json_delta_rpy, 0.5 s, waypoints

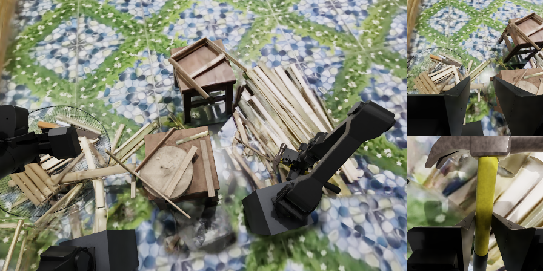R 137 -506 61, -2 -2 -100, 72 -69 -1, 19. L 274 243 557, 64 -10 -76, -15 -99 0, 33. Camera 0 -46 1007, 38 -10 -92, -25 -97 0

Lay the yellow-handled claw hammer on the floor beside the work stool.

{"right": {"position": {"x": 36.8, "y": 94.9, "z": -0.5}, "rotation": {"roll": 0.3, "pitch": 1.5, "yaw": 2.2}, "grip": 0.00}, "left": {"position": {"x": 0.2, "y": -0.2, "z": 0.0}, "rotation": {"roll": 0.0, "pitch": 0.0, "yaw": -0.1}}}
